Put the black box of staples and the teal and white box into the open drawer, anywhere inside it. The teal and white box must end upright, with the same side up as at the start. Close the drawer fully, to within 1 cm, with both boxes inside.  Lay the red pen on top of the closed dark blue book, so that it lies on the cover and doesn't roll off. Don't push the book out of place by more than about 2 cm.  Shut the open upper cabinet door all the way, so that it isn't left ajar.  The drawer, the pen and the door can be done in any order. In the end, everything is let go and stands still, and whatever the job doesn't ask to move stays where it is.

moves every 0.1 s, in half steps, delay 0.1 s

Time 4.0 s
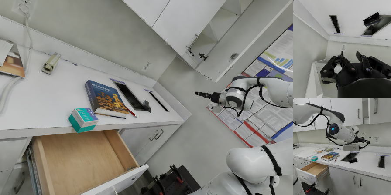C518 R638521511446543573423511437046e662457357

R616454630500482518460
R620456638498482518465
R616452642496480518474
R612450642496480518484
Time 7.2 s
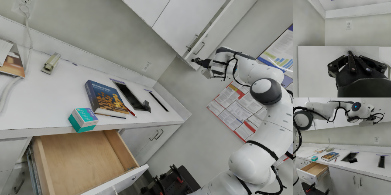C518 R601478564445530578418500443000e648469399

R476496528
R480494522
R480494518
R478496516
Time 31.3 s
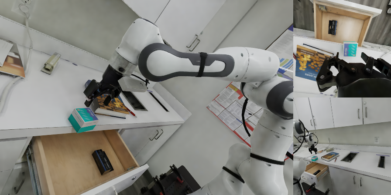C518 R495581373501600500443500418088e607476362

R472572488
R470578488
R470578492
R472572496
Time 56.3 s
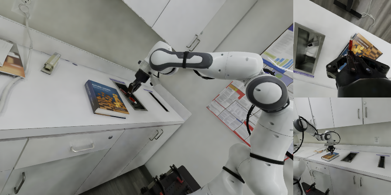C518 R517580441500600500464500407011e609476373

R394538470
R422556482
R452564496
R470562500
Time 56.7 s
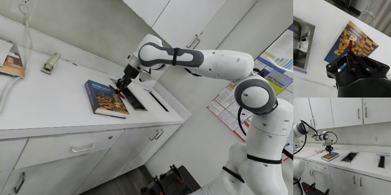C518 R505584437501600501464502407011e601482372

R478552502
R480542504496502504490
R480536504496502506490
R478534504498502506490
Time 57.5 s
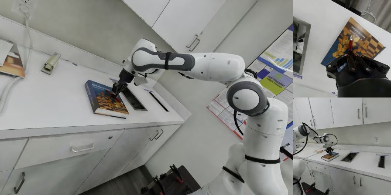C518 R506591437504600501464503407011e598486373

R478518502496502508490
R478518502496502508490
R482518504498500506490
R488514504
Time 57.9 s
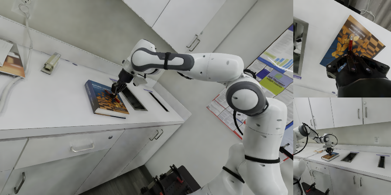C518 R504592437501600500462501407011e598487373

R492508502
R496504500
hold
hold
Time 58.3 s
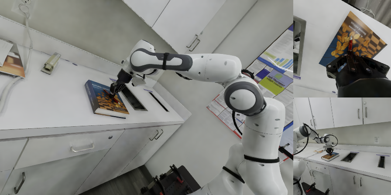C518 R503593437500600500462500407011e597488374

R502504498
R502504498
R502504498
R502504498
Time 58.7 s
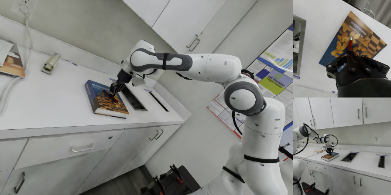C518 R503593437500600500463500407011e597488374

R502504498
R502504498
R502504498
R502504498500500500524
R502504498500500500524
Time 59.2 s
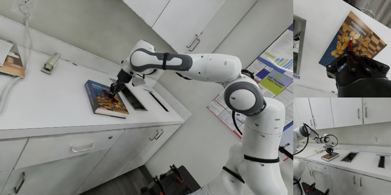C518 R503593437500600500463500407011e597488374

R502504498500500500524
R504502502500500500515
R508502506500502500506
R508500506
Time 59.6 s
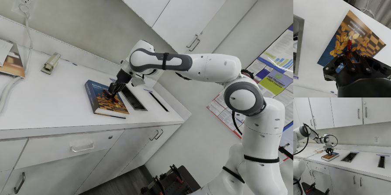C518 R502593436500600499463499407035e597488374

R508500506
R508500506
R508500506
R508500506
R508500506
R508500506
R508482506
R508466506
R518438502502500498540
R528410496502500498540
R564400474500500498540
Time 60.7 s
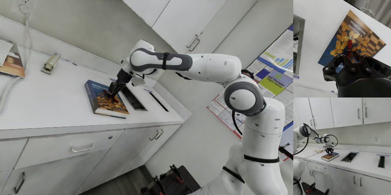C518 R502591437499600500463499407047e599486373

R604400452500500496540
R636414432500500496531
R656428418498502496522
R648440420498502498512
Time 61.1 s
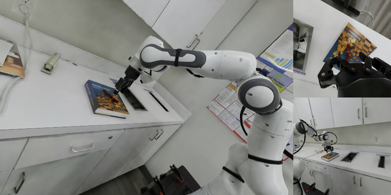C518 R510582434499600500464500407080e606478371

R636452426
R610460440
R588468454
R562474468502506500500
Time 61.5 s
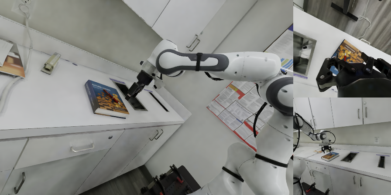C518 R526576425500600498465499406088e621467367

R542478480504506500500
R530482490504506500500
R522482494504506500500
R520482496504506500500
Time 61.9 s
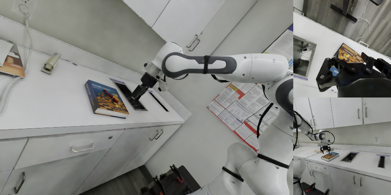C518 R529576423500600498465498406088e626464367

R518482498504506500500
R516482496
R512486496
R508492498
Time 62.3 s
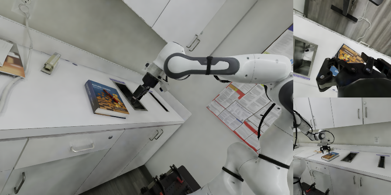C518 R531574422500600500463500407088e628463366

hold
hold
R496504502
R496504502
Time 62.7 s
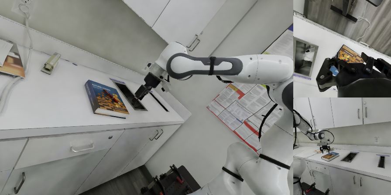C518 R532573422499600500463500407088e630463366

R494504504
R496504504
R496504504
R496504504
R496504504
R496502504
R496500502
R496498502
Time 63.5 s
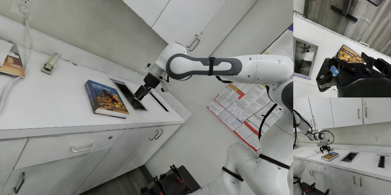C518 R532574422500600500463500407088e629463366

R496498502
R496498502
hold
hold
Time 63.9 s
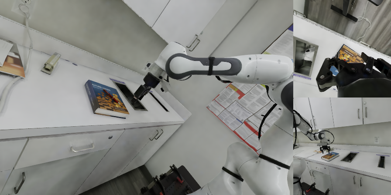C518 R532574422499600500463500407088e629463366

hold
hold
hold
hold
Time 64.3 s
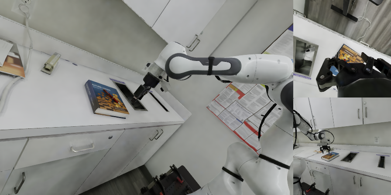C518 R531574423500600501463500407088e628463366

hold
hold
hold
hold
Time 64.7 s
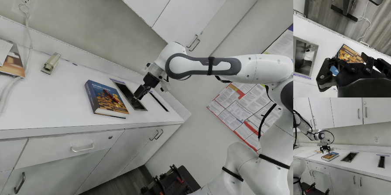C518 R531574423500600501463500407088e628463366

hold
hold
hold
hold
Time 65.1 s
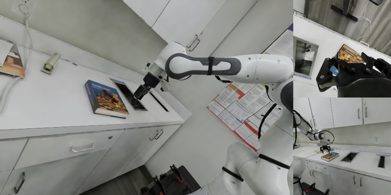C518 R531574423500600501463500407088e628463366

done
